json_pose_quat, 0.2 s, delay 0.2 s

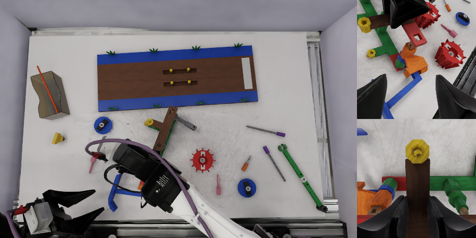R 280 99 151, 17 46 -87, 94 -35 0, 22. L 176 208 234, 54 -82 -20, -73 -57 37, 48. Camera 310 -6 841, 13 -1 -99, 0 -100 1
{"right": {"position": [0.280, 0.099, 0.151], "rotation": [0.145, -0.796, -0.550, -0.205], "gripper": 0.022}, "left": {"position": [0.176, 0.208, 0.234], "rotation": [0.401, 0.739, -0.230, 0.490], "gripper": 0.048}}

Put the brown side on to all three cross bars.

{"right": {"position": [0.281, 0.100, 0.138], "rotation": [0.145, -0.796, -0.550, -0.210], "gripper": 0.000}, "left": {"gripper": 0.049}}
